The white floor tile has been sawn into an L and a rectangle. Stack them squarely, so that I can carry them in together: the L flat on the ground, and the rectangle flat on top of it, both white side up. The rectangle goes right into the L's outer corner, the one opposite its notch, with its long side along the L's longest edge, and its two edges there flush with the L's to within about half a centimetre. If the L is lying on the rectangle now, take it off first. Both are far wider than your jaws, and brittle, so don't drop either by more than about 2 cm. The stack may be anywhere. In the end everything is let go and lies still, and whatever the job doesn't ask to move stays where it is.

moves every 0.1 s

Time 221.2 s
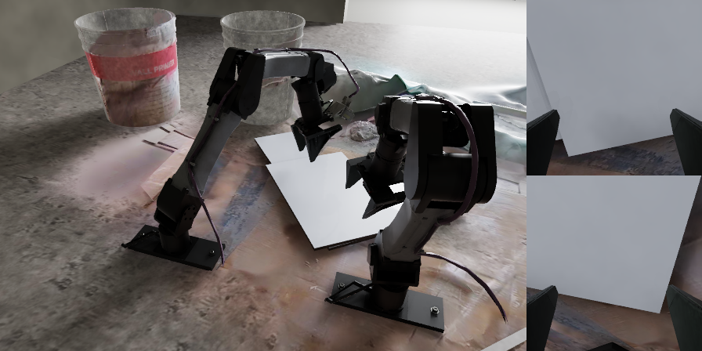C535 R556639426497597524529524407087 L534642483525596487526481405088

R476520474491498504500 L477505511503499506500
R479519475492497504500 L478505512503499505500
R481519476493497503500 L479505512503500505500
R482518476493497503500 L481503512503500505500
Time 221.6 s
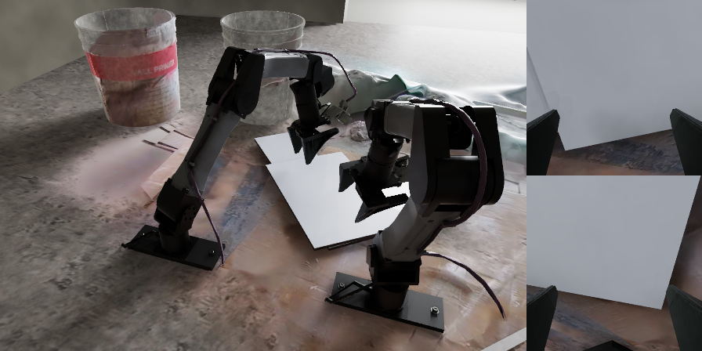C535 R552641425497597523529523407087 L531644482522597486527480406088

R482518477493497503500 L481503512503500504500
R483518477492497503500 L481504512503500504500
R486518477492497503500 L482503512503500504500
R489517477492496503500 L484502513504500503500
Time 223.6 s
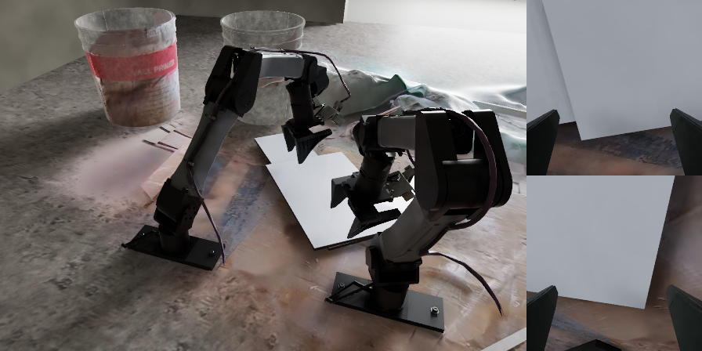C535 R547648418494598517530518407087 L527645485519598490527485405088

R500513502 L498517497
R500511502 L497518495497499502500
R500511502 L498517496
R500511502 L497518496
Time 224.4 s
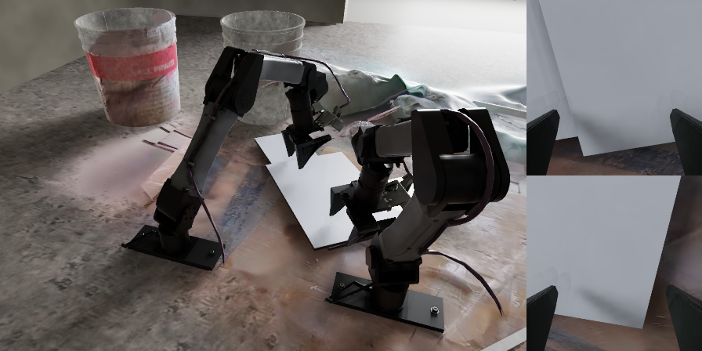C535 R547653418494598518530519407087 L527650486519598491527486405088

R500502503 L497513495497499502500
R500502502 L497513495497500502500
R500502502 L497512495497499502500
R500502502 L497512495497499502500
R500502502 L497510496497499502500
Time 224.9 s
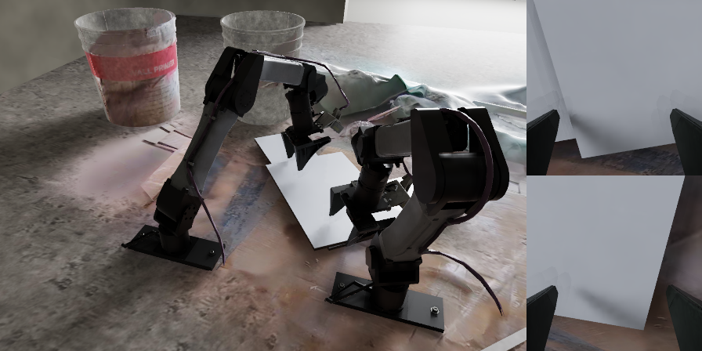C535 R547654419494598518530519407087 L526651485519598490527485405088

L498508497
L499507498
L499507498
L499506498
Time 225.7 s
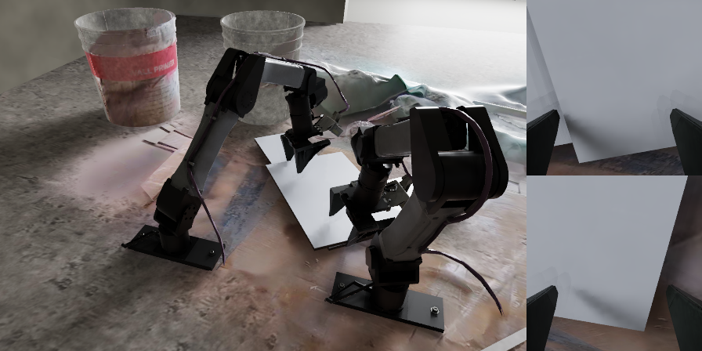C535 R547654419494598517531519407087 L526653485517598489527484405088

R499499503 L501500497
R498499506 L502500494
R498498509 L503499492499501499500
R497496512 L505497491
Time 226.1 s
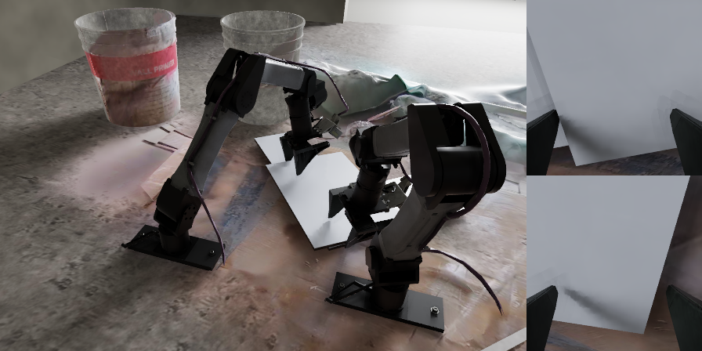C535 R547655418494599515531516406087 L525654484517598488528484406088

R497493513503501501500 L506495491
R498491514504501501500 L505495491
R499490513504501501500 L505495492
R499490512504501500500 L504495492
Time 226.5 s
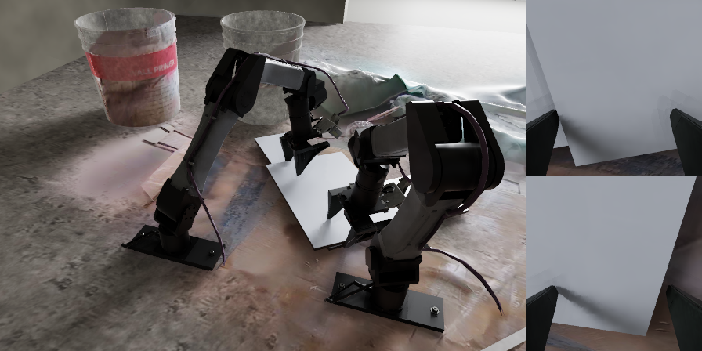C535 R546656419494599515531516406087 L525654484517598488529484406088

R499491512504501500500 L505495492
R499491512504501500500 L505495492
R499493509 L505495492
R500496505 L504495492
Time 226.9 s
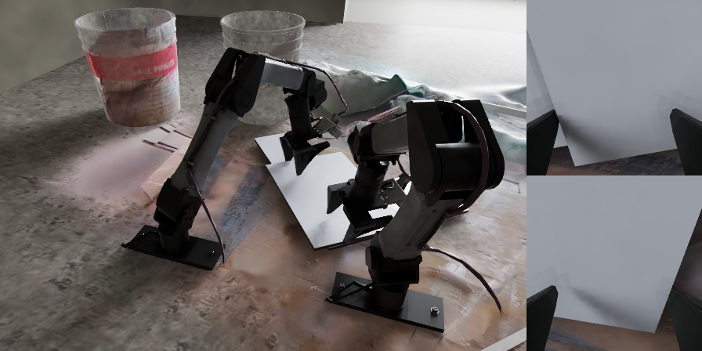C535 R546654421494598517530518406087 L525654484517598489528484405088

R500497503 L504496493
R500497503 L504495495
R500497503 L504495495
R500497503 L505496496
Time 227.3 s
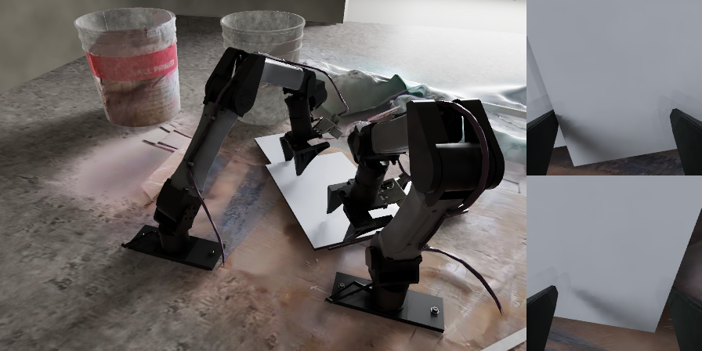C535 R546654421494598517530518406087 L525654483517598489528484405088

R500498503 L505496496
R500498503 L505496496
R500498503 L505496496
R500498502 L505496496
R500499502 L505496496
R500499502 L505496496
R500499502 L505496496
R500499502 L505496496
R500499502 L504496496
R500499502 L504496496
R500499502 L505496496
R500499502 L505496497
R497496508503500502500 L511491487494501496500
R495492515506501503500 L518486477490501493500
R493487523509502505500 L524486466486501491500
R491481530512503506500 L530486455481502489500
R492482530512503506500 L530486456481501489500
R502482533513504502500 L536484457482503486500
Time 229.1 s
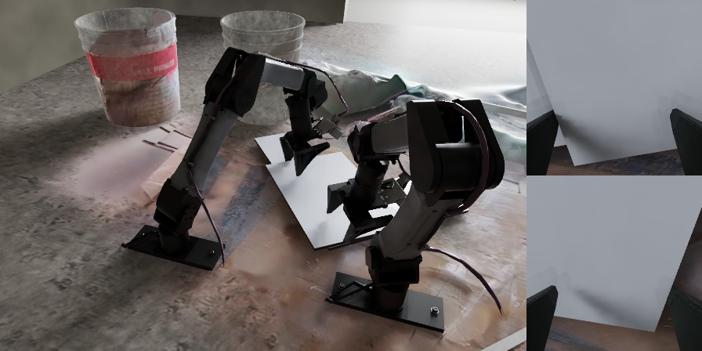C535 R546654421494598517530518406087 L525654483516598489528485405088

R510482536514505498500 L541482458482503484500
R514482537515505496500 L544481458483504482500
R516482538515504498500 L548483459483504482500
R518482539514503499500 L551484459482503481500
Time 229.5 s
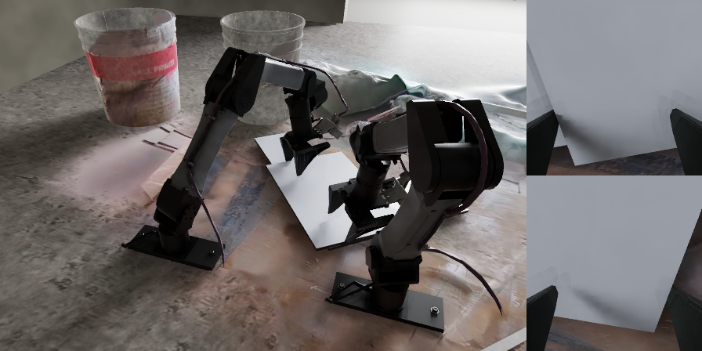C535 R547654421494598517531518407087 L525654483517598489528484405088

R519481540514502500500 L553487460482503481500
R517481540514502500500 L553489459482503481500
R514480539514502500500 L550490459482503482500
R512480539515501501500 L550492458482503483500
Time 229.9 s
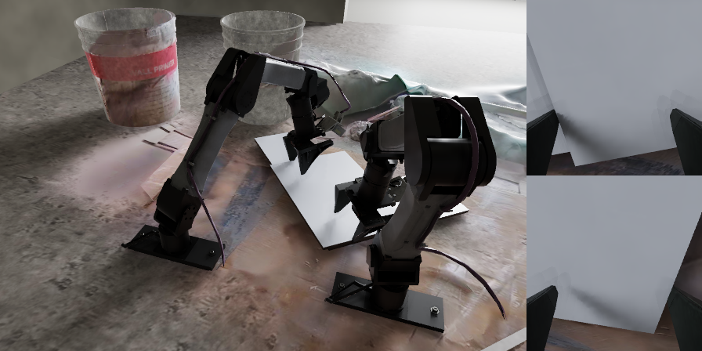C535 R551654422494598516533518407087 L528653484521597489529484406088

R512480539515501501500 L551494458482503483500
R511480538514502502500 L550494458482504483500
R510480538514502502500 L550495458482504483500
R509480538514502502500 L549496458482505483500
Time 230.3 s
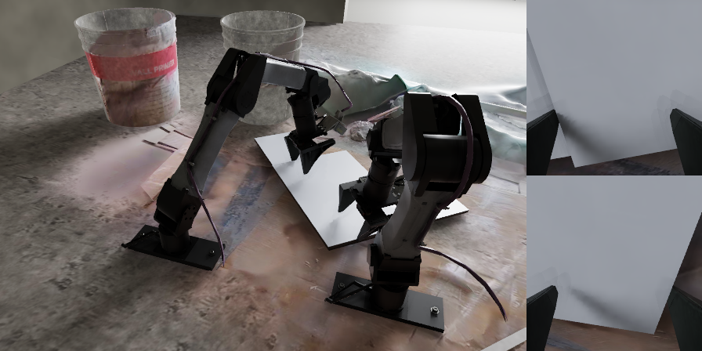C535 R554654423494598516534517408087 L530653484522597491530484406088

R507480537515502502500 L548496458481505483500
R505480537515502502500 L547496457481506484500
R503480536514503502500 L546496457481506484500
R502480535514503502500 L545496457482506484500
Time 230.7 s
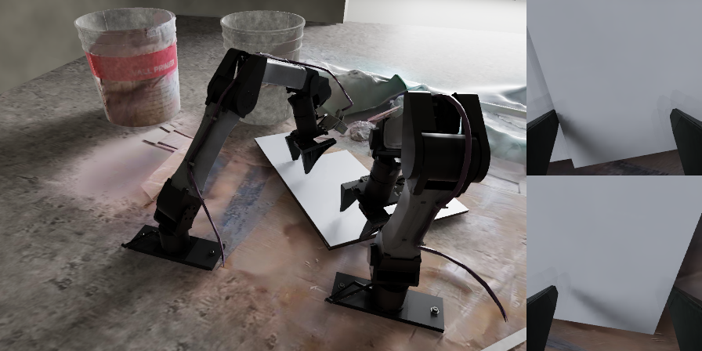C535 R555654424494598516535517408087 L531653485523597491531484406088

R502480536514503503500 L544496456482507484500
R502480536514503503500 L544496456482507484500
R502480535514503503500 L544496456482507484500
R502480535514503503500 L544496456482507484500
R502480536514503503500 L544496456482507484500
R497479536515503505500 L541497460483506485500
R493478536515503507500 L539497463484505486500
R491477536515503509500 L537498465485505487500
R488476536515503511500 L536498468486505487500
R485475537515503512500 L534499470487504488500
R482474537515503514500 L533499472487504488500
R482474537515503514500 L532499472487504488500
R483474538515504514500 L533499473488505488500
R482474539515504514500 L533500475488505487500
R482474538515504514500 L533500475488505487500
R483474539515505514500 L532500474487505488500
R483474539515505514500 L532500473487505488500
R483474538515505514500 L533499474488505487500
R483474538515505514500 L533499475488505487500
R483474538515504514500 L532500474487505488500
R483474538515504514500 L532500473487505488500
R483474539515505514500 L533500474488505487500
R482474539515505514500 L533500476488506487500
R482474540515505514500 L533500476487506488500
R482474541515506514500 L533499477487507488500
R482474541515506514500 L534499479488507487500
R482474540515505513500 L532500477488507488500
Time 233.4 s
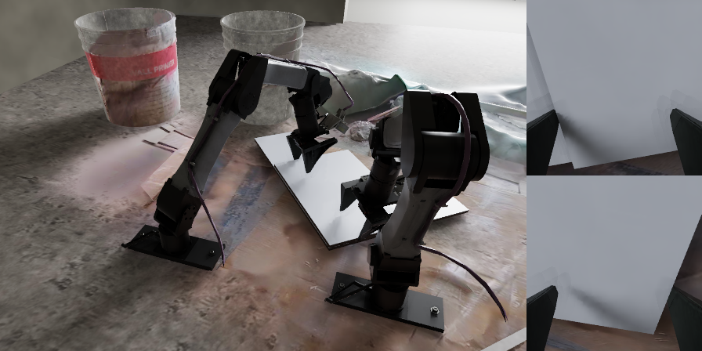C535 R555654424494598516534518408087 L532653486524597491530484406088

R482474539515505513500 L531499475487506488500
R482474539515504513500 L531499475487506488500
R482474539515504513500 L530499474487505488500
R482474538515504513500 L530499474487505488500
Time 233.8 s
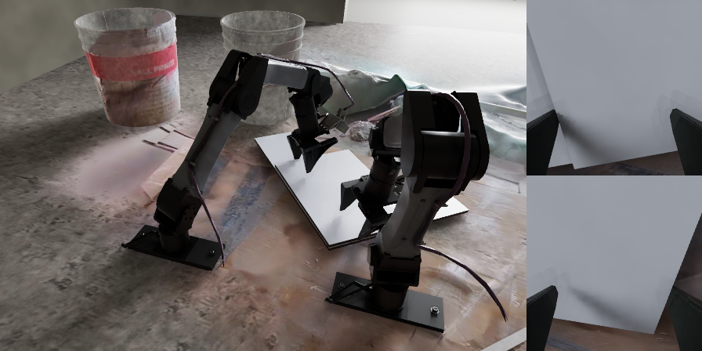C535 R555654425494598516533518407087 L532653486524597491529484406088

R482474538515504513500 L530500474487505488500
R482474538515504513500 L530499473487505488500
R482474538515504513500 L530499473487505488500
R486478529513503511500 L527500477488505489500
R490483519510502509500 L524499481489504490500
R494487510508502506500 L518500489491504492500
R498491501506501504500 L512500496494503494500
R501495492503500502500 L504500507497501497500
R504502482500500501500 L495500518500500499500
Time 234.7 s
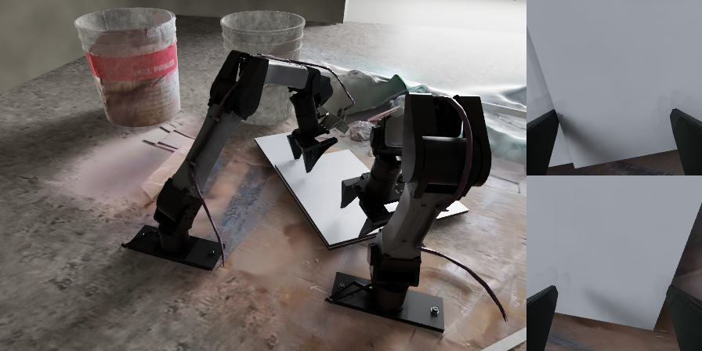C535 R555652425494598521533522408087 L532653486523597490529483406088

R504489481 L495484519
R503477475495500501500 L495468521
R501467478494499501500 L497458522503500498500
R501460488497498501500 L497459525505500499500
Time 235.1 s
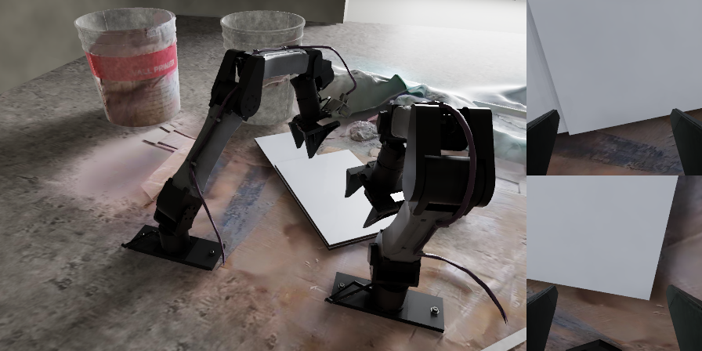C535 R556641423494597522532522408087 L533638485525596486528479406088

R501461489497499501500 L494464523505500501500
R501462489496499501500 L493467524505500501500
R500479489496499501500 L493484524505500501500
R500496490495499501500 L493499524505500501500
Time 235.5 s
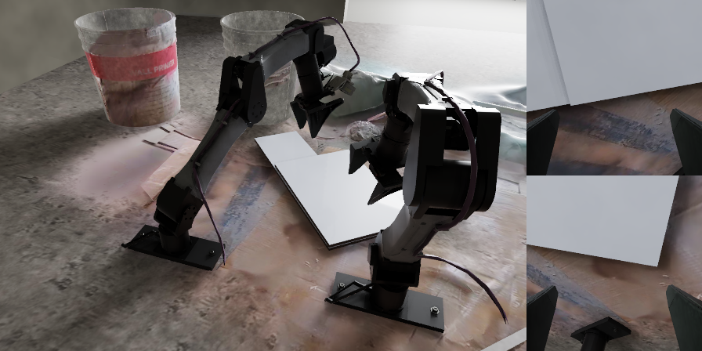C535 R556627424494597524533525409087 L534625486528595488528480406088

R500508486493499502500 L491510522503500504500
R500510485493499502500 L490514520502500505500
R500510486493499502500 L489511518501500505500
R499510486493499502500 L490504515502499504500
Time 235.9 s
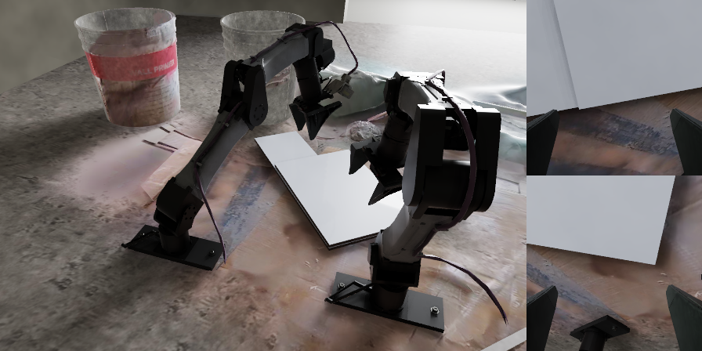C535 R556626423494597523533524409087 L533628489526596488528481406088

R499510488494499501500 L494498510502500502500
R499509491495500501500 L498497505
R500509492496500501500 L500498502
R500507494497500501500
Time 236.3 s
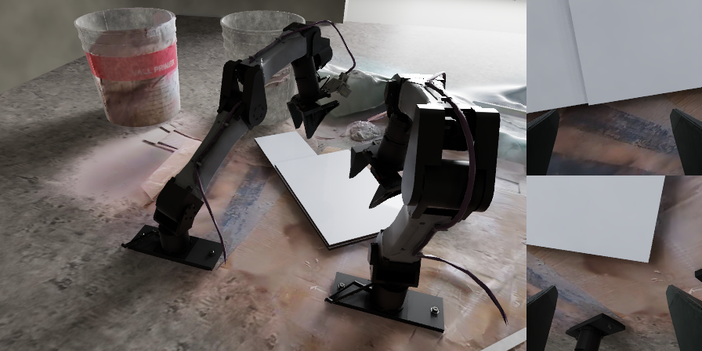C535 R556628421493598520533521408087 L531628491525596491528483405088

R499505496
R499502498
hold
hold
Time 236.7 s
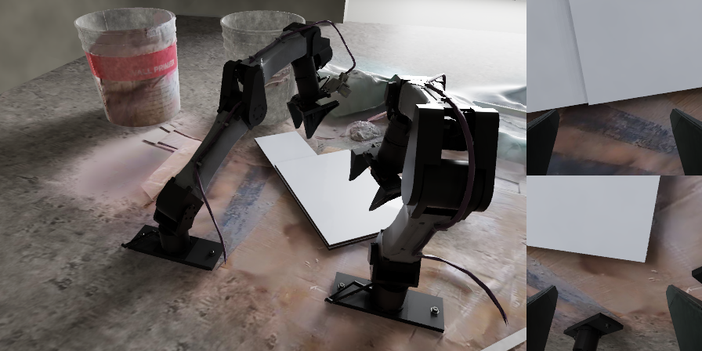C535 R556629420493598519533520408087 L531628491525596491528483405088

hold
hold
hold
hold
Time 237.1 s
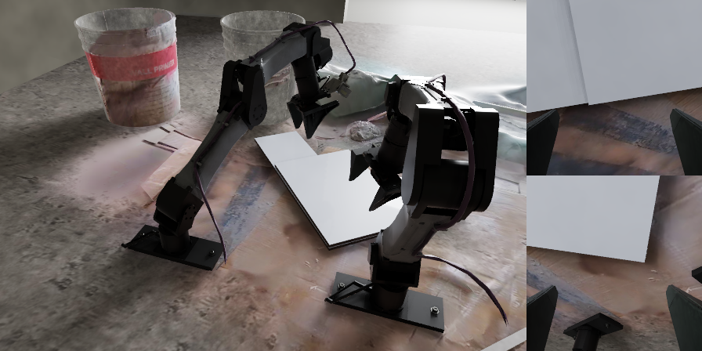C535 R556629420493598519533520408087 L531628491525596491528483405088

hold
hold
hold
hold
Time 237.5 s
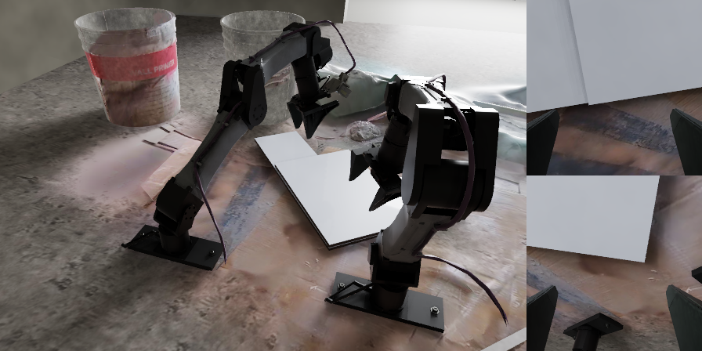C535 R556629420493598519533520408087 L531628491525596491528483405088

hold
hold
hold
hold
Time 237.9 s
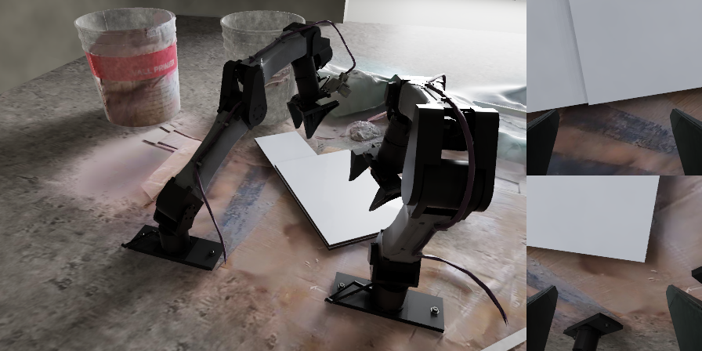C535 R556629420493598519533520408087 L531628491525596491528483405088

done
